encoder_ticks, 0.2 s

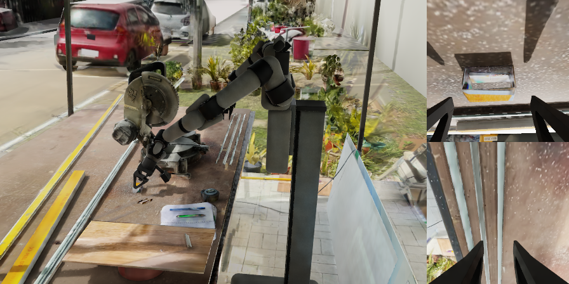R joints -70 78 -98 -64 -4 -19 -42, 271 -585 129, 0 -14 -99, 100 -1 1, 29. L joints -58 20 -80 -56 -75 -19 -29, 572 134 41, 50 2 -87, -2 100 1, 77. Camera 12 1789 853, 13 -93 -34, -99 -14 0
1252,2940,933,1317,2006,1827,1570,29,1384,2278,1133,1406,1193,1827,1721,77

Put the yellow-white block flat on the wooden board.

1252,2940,933,1317,2006,1827,1570,30,1394,2269,1140,1420,1188,1830,1726,79
